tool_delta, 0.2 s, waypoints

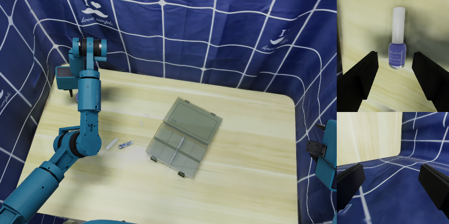R 391 775 249, 8 83 55, 14 -56 82, 72. L -350 1085 547, -23 97 -4, 96 23 15, 44. Camera 1138, 0 92 39, 100 0 0

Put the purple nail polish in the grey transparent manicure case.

L500502507501499500501
